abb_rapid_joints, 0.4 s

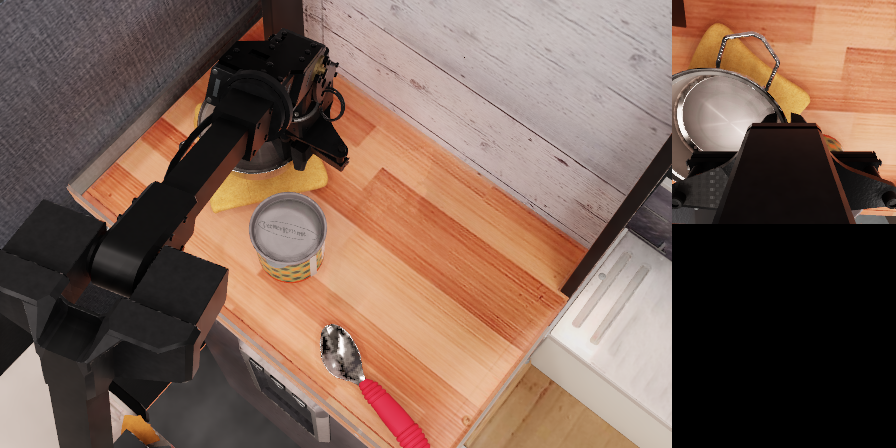R joints 18 22 11 4 58 12, 334 113 61, 0 0 -100, 5 -100 0, 10. Camera 88 -131 777, 28 23 -93, 63 -78 0
MoveAbsJ [18.0,21.7,10.5,3.8,58.3,12.2], vmax, fine, tool0;
g_MoveTo 9.8;

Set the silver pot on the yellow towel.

MoveAbsJ [18.1,24.0,12.5,4.7,54.5,11.0], vmax, fine, tool0;
g_MoveTo 0.0;
